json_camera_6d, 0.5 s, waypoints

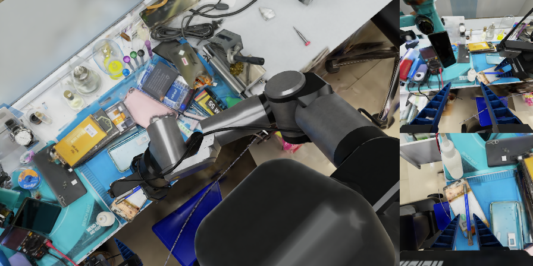R -148 138 1123, -33 38 86, -52 -84 17, 31. L -218 272 978, -48 -54 70, 81 -57 12, 68. Camera 1157, 0 -19 -98
{"right": {"position": [-0.148, 0.138, 1.123], "rotation": [-0.788, 0.387, -0.479, -0.517, -0.838, 0.173], "gripper": 0.031}, "left": {"position": [-0.218, 0.272, 0.978], "rotation": [-0.337, -0.620, -0.708, 0.812, -0.572, 0.115], "gripper": 0.068}}

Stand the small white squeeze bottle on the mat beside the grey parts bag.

{"right": {"position": [-0.096, 0.083, 1.059], "rotation": [-0.784, 0.388, -0.485, -0.518, -0.839, 0.167], "gripper": 0.032}, "left": {"position": [-0.218, 0.272, 0.978], "rotation": [-0.337, -0.620, -0.708, 0.812, -0.572, 0.115], "gripper": 0.068}}
